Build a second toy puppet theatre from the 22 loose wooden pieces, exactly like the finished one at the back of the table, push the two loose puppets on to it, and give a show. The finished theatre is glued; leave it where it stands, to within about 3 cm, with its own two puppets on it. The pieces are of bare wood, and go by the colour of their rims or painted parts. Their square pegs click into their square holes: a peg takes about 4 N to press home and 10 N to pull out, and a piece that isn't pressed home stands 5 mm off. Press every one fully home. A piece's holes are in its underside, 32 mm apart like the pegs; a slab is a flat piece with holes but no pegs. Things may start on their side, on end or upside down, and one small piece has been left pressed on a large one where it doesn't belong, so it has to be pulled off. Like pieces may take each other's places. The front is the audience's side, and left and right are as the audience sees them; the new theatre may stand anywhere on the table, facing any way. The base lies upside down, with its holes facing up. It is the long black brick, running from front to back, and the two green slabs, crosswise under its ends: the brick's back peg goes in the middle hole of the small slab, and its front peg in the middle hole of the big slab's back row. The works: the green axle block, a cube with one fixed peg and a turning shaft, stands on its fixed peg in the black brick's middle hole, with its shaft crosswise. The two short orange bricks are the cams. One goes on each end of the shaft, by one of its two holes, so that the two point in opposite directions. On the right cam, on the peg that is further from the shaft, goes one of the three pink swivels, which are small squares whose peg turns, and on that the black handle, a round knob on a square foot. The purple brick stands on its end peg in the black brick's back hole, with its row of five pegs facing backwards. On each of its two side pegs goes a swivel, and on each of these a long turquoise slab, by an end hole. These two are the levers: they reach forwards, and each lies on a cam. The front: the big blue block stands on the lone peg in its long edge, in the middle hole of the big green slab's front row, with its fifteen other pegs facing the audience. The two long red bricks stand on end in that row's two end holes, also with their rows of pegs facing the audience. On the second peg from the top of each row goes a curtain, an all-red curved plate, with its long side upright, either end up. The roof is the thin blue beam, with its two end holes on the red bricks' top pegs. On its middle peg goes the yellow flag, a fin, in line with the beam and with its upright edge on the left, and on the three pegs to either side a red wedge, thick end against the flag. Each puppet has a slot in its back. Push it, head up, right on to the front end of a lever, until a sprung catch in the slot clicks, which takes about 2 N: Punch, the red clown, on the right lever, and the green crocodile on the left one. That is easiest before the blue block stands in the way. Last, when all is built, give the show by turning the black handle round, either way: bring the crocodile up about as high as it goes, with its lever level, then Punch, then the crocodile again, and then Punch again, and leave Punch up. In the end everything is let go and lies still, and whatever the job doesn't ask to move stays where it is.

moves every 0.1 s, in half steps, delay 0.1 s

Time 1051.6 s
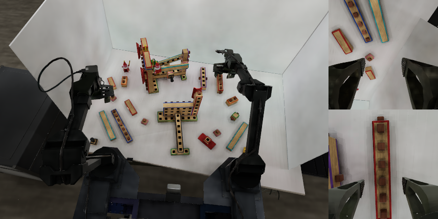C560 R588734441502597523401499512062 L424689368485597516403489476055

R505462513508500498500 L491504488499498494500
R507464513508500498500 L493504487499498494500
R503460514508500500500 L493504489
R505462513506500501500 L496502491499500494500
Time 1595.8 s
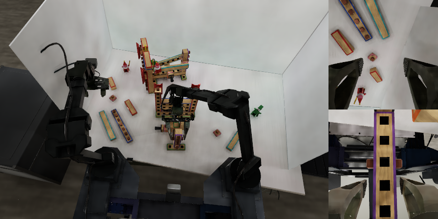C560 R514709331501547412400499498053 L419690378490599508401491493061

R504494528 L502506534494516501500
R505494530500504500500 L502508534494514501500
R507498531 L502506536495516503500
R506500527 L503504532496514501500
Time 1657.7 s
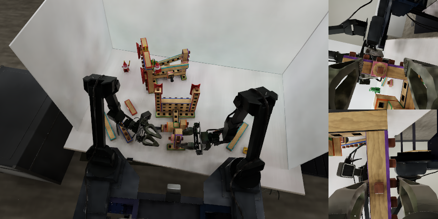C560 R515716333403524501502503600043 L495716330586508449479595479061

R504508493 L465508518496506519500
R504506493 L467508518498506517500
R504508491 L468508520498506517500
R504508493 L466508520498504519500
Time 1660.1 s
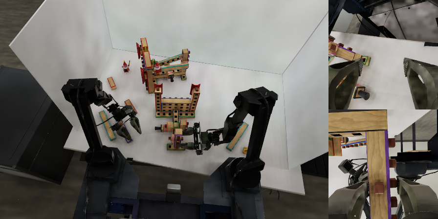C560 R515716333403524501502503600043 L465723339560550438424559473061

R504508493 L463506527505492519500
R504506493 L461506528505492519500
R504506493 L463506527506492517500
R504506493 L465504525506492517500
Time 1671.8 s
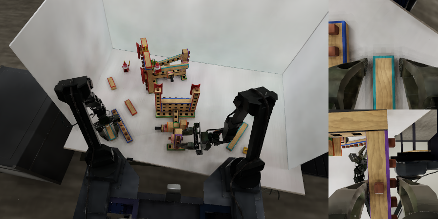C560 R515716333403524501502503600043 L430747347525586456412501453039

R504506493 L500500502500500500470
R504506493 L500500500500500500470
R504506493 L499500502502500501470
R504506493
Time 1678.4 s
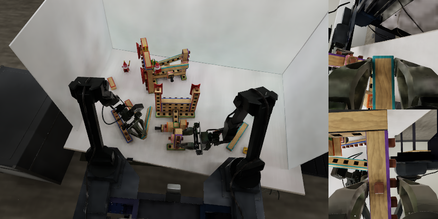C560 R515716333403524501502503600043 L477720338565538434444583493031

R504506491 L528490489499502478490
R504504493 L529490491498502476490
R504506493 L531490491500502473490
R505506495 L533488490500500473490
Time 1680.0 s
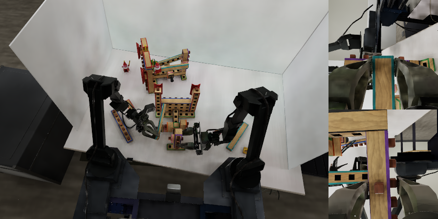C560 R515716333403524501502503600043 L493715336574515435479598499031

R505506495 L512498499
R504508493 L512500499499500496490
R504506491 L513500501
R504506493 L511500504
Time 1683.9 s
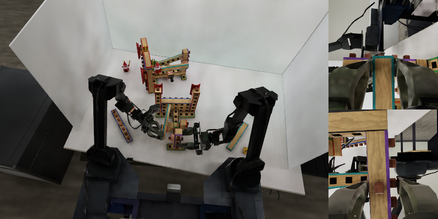C560 R515716333403524501502503600043 L499715335574513435482598499031

R504506493 L510500500
R504506493 L508500500
R504506493 L509500502
R504506493 L509500502
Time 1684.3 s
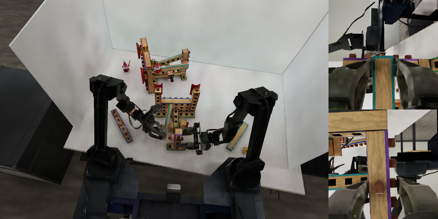C560 R515716333403524501502503600043 L500715335575513435483599500031

R504506493 L511502504
R504504493 L511502504
R504506493 L511500504
R504506493 L509502504
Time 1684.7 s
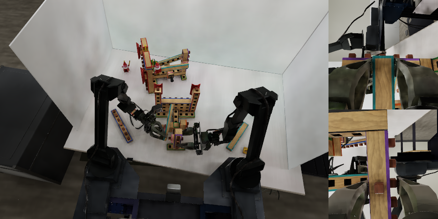C560 R515716333403524501502503600043 L502715335575513435484599501031

R505506495 L509502504
R504506493 L509502504
R503506495 L509500504
R503506495 L509502502
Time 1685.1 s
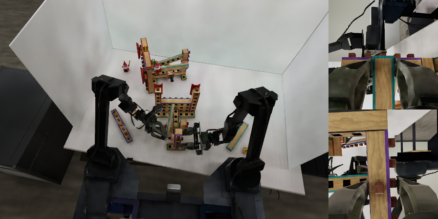C560 R515716333403524501502503600043 L503715335575513435484599501031

R504506491 L511502504
R505506495 L511502504
R504506493 L500500500
R504506493
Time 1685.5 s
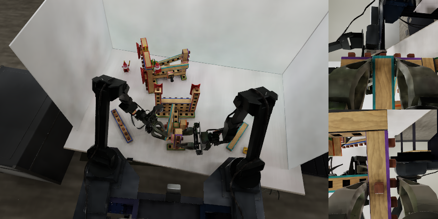C560 R515716333403524501502503600043 L504715335575513435484599501031

R504504493
R504506493 L498500500
R504506491 L496498501
R504506493 L496498501
R502506489496498499490 L502496500
R499504488498496500490 L509496502
R498504490 L505500495500502500490
R500506490 L504506489498502500490
R501506487 L502508483
R499504488 L501510479499504502490
R500504490 L501512477
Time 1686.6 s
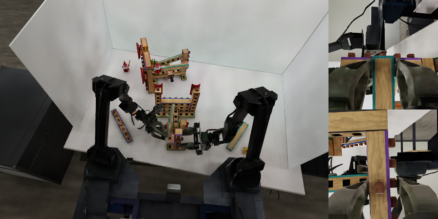C560 R515716333403524501502503600043 L503716334575513435484599501031

R499504488 L500512475496506501490
R500504490 L498510476496506501490
R500504490 L498510472496506501490
R500506490 L497508478496504499490
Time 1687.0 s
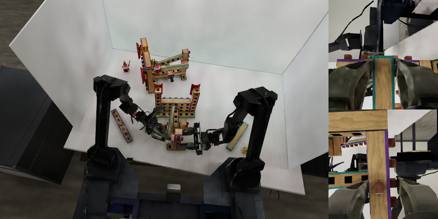C560 R515716333403524501501502600043 L504717333575513435483599501031

R500504490 L497504480495502497490
R500504492 L498506482497496495490
R500504492 L497504486496492493490
R500506490 L497504486496492491490
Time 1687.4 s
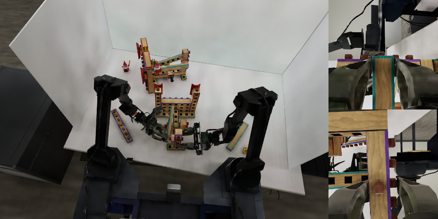C560 R515716333403524501501502600043 L504717333577510437487599500031

R500506490 L497504488496492491490
R500504490 L499504488496492491490
R500504492 L500502490496490491490
R500504490 L501502494496490493490
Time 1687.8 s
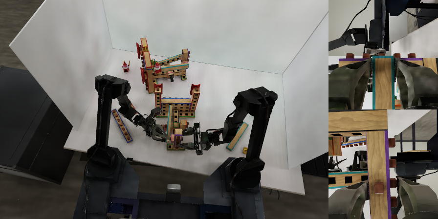C560 R515716333403524501501502600043 L505717333581505442494600500031

R500504490 L501500496496490491490
R500506490 L500498498496490491490
R500506490 L500496502498488490490
R499504488 L503496497497492495490
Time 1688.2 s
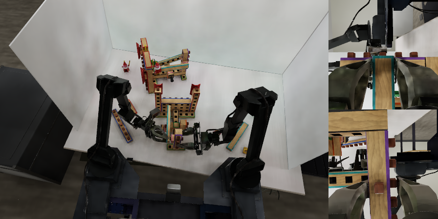C560 R515716333403524501501502600043 L505717333585501447499600499031

R497504486 L507498494497498497490
R497502486 L507498494
R496504484 L509498494
R494504483498494499490 L509498496
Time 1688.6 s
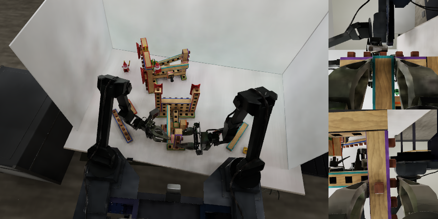C560 R514716333403524501501503600043 L506717333586499449500600499031

R494504483498494499490 L509496496499502496490
R494502481498492500490 L512498497
R494502481498492500490 L511498495
R492502483498492500490 L512498497
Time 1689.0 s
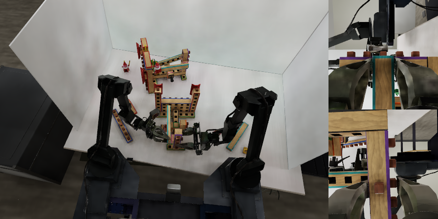C560 R514716333403524501501503600043 L506717333586499449500600498031

R494502481498494500490 L511498495
R494500481498494500490 L511496495
R496502484496494499490 L510496498
R499502486496496499490 L505498497
R501504487 L505496495
R504504489496498499490 L503496497
R506506492495500497490 L500496498
R504506493 L500496498
R505506495
R505504495
R505504495
R504504493
R505504495 L500496498
R505506495
R504506493
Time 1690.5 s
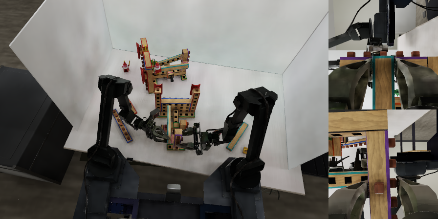C560 R514716333403524500501503600043 L506717333586498448501600498031

R505506495
R505504495
R505504495
R504504493
R505506495
R503506495
R503504495
R504506493
R505506495
R505506495
R505506495
R504506493
R504506493
R505506495
R505506495
R505506495
R505506495
R503506497
R503504497 L499502504500498502490
R505504495 L500504502
R505504495498502499490 L499506504501498504490
R503502497 L501506504
R503502495 L502510508501496504490
R503502497 L502512508501496506490
L502512508501496506490
L499510506
R503500495 L499512506
R503500497 L500512508501496506490
R503502497 L501510506
R503502497 L501512506
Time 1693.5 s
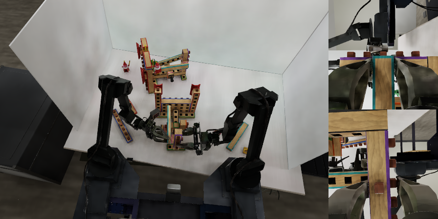C560 R514716333403524500501503600043 L506717333585498448501600499031

R503500495 L501510506
R503500495 L499510506
R503502495 L499512506
R503502497 L499510506
L501510506
R503502497 L499510506
R503502497 L499510506
R503502497 L499512504
R503500497 L499510506
L499510506
R503500495 L501510506
L501510506
R503500497 L501510506
L499510506
R503500495 L499510506
L499510506
L499510504
R503502497 L499512506
R503502495 L501510506
R503500495 L501510506487496505490
L501508506474496504490
R503502497 L503508503464498504490
L502508501462498505490
L503508503472498504490
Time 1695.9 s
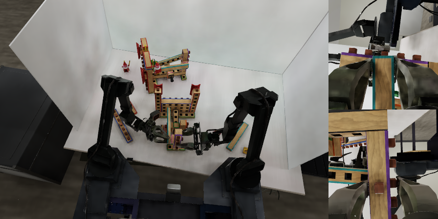C560 R514716333403525501501503600043 L506717333586491449501599483031

L503510503483498506490
L505510503489500505490
L503510503491500504490
L504510501493500506490
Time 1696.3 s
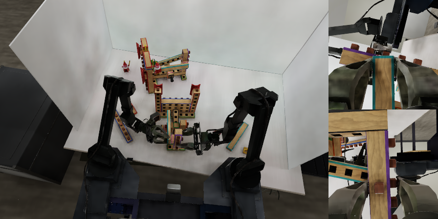C560 R514716333403525501501503600043 L506717333586485451501596473031

L504510501497500505490
L502510501
L502512501497500507490
L503510503
L502510501
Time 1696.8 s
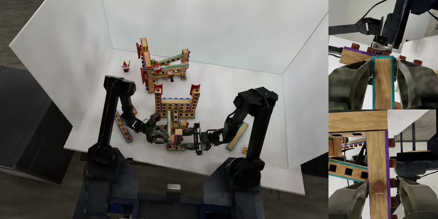C560 R515716333403525501501503600043 L506717333586485450501596472031

L503510503
L503510503
L503510503
L503510503
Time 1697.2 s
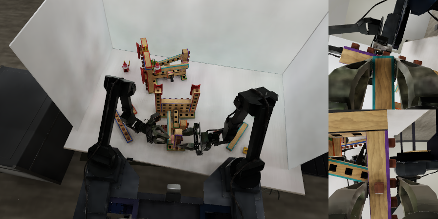C560 R515716333403525501502503600043 L506717332585485450500596471031

L502510501
R500500500500500502525 L501508504501498504525
R500500500500500502525 L501508504500498502525
R500498502500500502521 L500506502500498502520
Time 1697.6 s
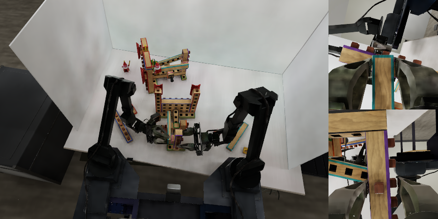C560 R515716332403524501502504600054 L506717333586486451499596471043

hold
R497498505
hold
R497498503
R497498503
R497498503
R509496502 L488500503
R519494504506498499500 L476500504502500500500
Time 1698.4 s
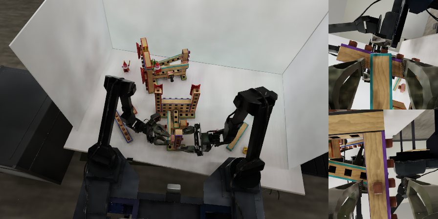C560 R515716332403524500502506600066 L506718333586486451499596471054

R529492508506500499500 L469500507506500501500
R527490508508500500500 L471500507
R524492513514496497500 L477500505511502502510
R521492520521492493500 L483498506517504502510
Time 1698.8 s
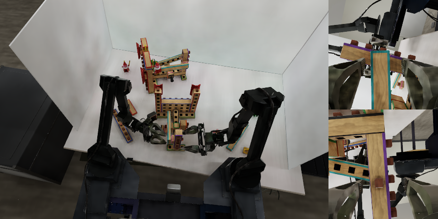C560 R520716332403525501502506600066 L502719334586488451498596473057

R523494528526492490500 L486496509523506503505
R519494528525494492500 L488498509521504503500
R519496530525494492500 L487498513521504503500
R522496534528494489500 L487500513524504505500
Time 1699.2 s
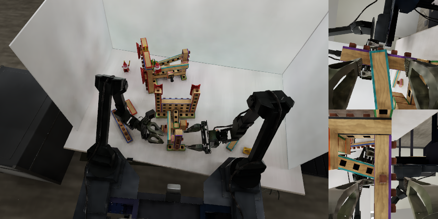C560 R524715334405530499498497600066 L499719335585495448495598483064

R525496535530494487500 L488502517526504504500
R524498533528494487500 L488502519526504504500
R524498531526494488500 L486502518524504505500
R526498533528494487500 L486502520524504505500
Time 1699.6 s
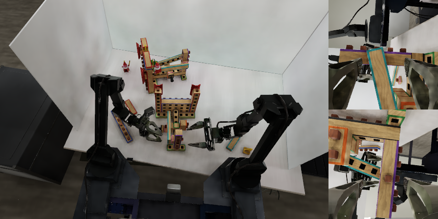C560 R528715337407536500495486599066 L497720337584504446492600495064

R527496535527494485500 L487504522524504507500
R527496537529492485500 L485502522526504506500
R520496532522494491500 L490502519519502504500
R522496532520496489500 L490500519519502504500
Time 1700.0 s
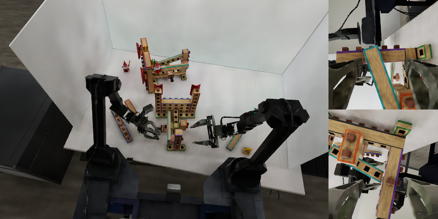C560 R533715339410544501490477597066 L494721339582514445488599507064

R526496533522498487500 L488500519519502504500
R529496536525496486500 L487502524524504505500
R531496536525496486500 L485502524522502505500
R527496535522496487500 L489500521519502504500
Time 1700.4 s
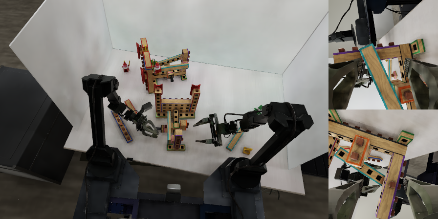C560 R537715341413550503487470595066 L492722341581521445485598516064

R527494537522498487500 L487500522519502504500
R529494536524498486500 L487500524522502505500
R531494538523498484500 L486502526522502507500
R534494539523496484500 L484502528522502507500
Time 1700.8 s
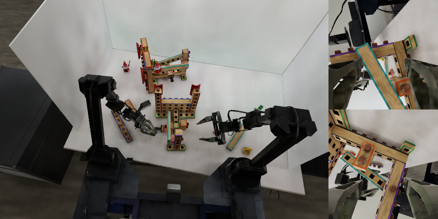C560 R541716344417556507484464592066 L490723343579529446482595525064

R533494537523496484500 L486502528522502505500
R533492537523498484500 L486498528522500505500
R533492537521498485500 L484498528522500505500
R534490539523498484500 L484498528522502505500
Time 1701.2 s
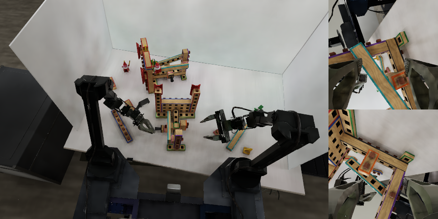C560 R547716346422562510480459589066 L487724346577537448479591535064

R535490537523498482500 L484498530522502505500
R535490537523496482500 L484500530522502507500
R527488535520496487500 L489498525517500504500
R529488534518498488500 L487496526517500504500
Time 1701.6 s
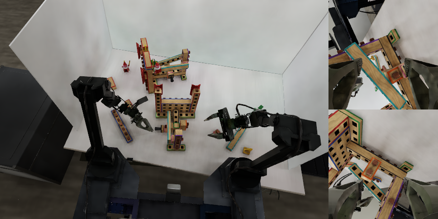C560 R552716349427567514476455586066 L484724349575545451476587543064

R531488536519498485500 L486496528518500506500
R538486538521500483500 L483496533520500508500
R538484538521498483500 L481498533520500508500
R538484540521498483500 L481498531520500506500
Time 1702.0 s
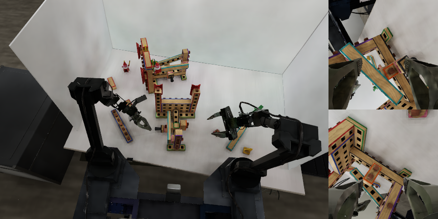C560 R556715350432571518472452583066 L482725352573551455473582550064

R531486536519498485500 L486496528517500504500
R531482536520498487500 L486494530518500506500
R535484535519498485500 L485494532520500506500
R539480536519498483500 L483494533520500508500
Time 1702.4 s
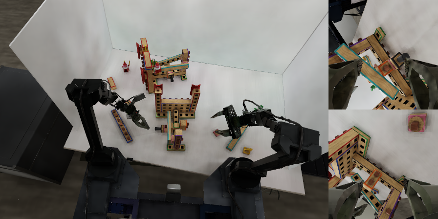C560 R560715352437575522469450581066 L479725354571557458471577556064

R542480538518500481500 L481494533520500508500
R540480538520500481500 L481494535520500508500
R535482535519500483500 L483494533518500506500
R537480535517498484500 L483494533518498506500
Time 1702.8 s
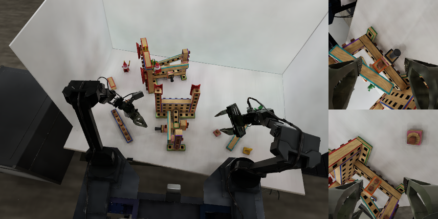C560 R566714354444578526465449579066 L476725358568564463468571563064

R539478534517498484500 L481490535520500506500
R541476534519500483500 L480490536520500508500
R541476536518500481500 L481490533518500508500
R544474537518500481500 L480490538520498508500
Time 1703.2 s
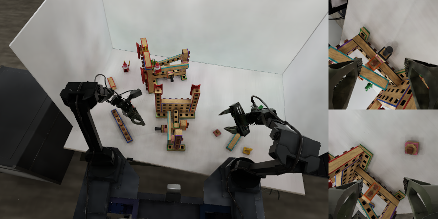C560 R571713356450581530462448577066 L473725361565569468465564568064

R541476534516498482500 L481490533518498508500
R539474534516498482500 L480490536518498508500
R540474532516498482500 L480490538518498508500
R542472531518500481500 L478486538518498508500
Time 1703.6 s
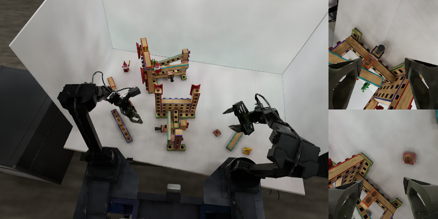C560 R576711357457583534458448574066 L469725364562574474462557573064

R545470533518500481500 L478486538518498508500
R545470533518500479500 L478486538520498508500
R542470531516500480500 L478486538520496508500
R542468531516498480500 L477484540518496508500
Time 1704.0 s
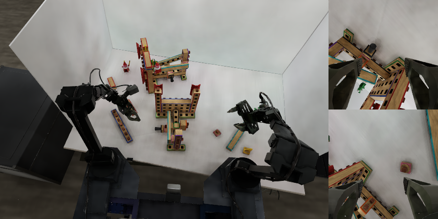C560 R581710358464585538455448572066 L466724368559579480460549577064

R542466531516498482500 L477484542518496508500
R541464527516498480500 L477482542518494508500
R541464527516498480500 L477482540516494509500
R542462529516498480500 L475482543516494509500
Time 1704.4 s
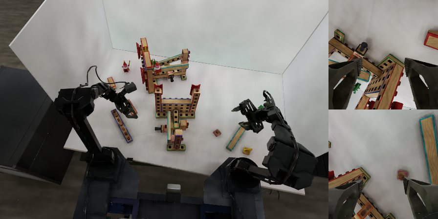C560 R586707359471586542450449570066 L462723372555582487457541580064

R541464527514498480500 L475482543516492509500
R535468529515498484500 L482482537514494505500
R531466526513496485500 L483482535512492506500
R530466524512496483500 L480480539512490506500
